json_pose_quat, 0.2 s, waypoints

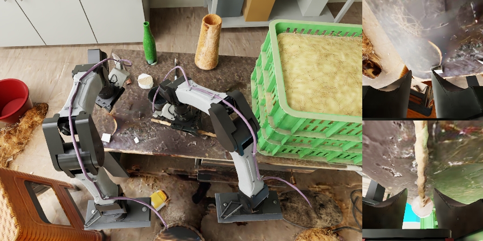R 288 -66 38, -9 -18 -98, 93 -37 -2, 45. L 368 284 115, 29 6 -95, -50 -84 -21, 34. Camera -106 19 850, 48 -2 -88, -5 -100 0
{"right": {"position": [0.288, -0.066, 0.038], "rotation": [0.050, 0.822, 0.561, -0.088], "gripper": 0.045}, "left": {"position": [0.368, 0.284, 0.115], "rotation": [0.070, -0.950, 0.274, -0.133], "gripper": 0.034}}

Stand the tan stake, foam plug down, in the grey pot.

{"right": {"position": [0.289, -0.068, 0.024], "rotation": [0.049, 0.824, 0.558, -0.086], "gripper": 0.044}, "left": {"rotation": [0.070, -0.950, 0.275, -0.132]}}
